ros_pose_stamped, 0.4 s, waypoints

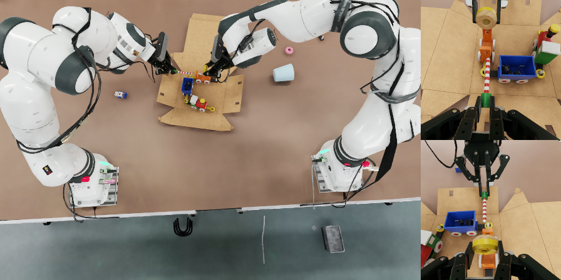R 414 9 97, 13 67 -73, 98 -20 -1, 40. L 438 167 70, -10 -54 -84, -98 18 0, 16. Camera -255 16 1139, 31 0 -95, -6 -100 -1
right_pose: {position: {x: 0.4141, y: 0.0094, z: 0.0969}, orientation: {x: -0.721, y: -0.586, z: -0.283, w: 0.238}}
right_gripper: {position: 0.0404}
left_pose: {position: {x: 0.4383, y: 0.1674, z: 0.0702}, orientation: {x: 0.613, y: -0.736, z: 0.183, w: 0.220}}
left_gripper: {position: 0.0163}

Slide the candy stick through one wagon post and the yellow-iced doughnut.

right_pose: {position: {x: 0.4135, y: 0.0073, z: 0.0989}, orientation: {x: -0.721, y: -0.587, z: -0.284, w: 0.235}}
right_gripper: {position: 0.0406}
left_pose: {position: {x: 0.4452, y: 0.1585, z: 0.0662}, orientation: {x: 0.605, y: -0.739, z: 0.187, w: 0.229}}
left_gripper: {position: 0.0003}
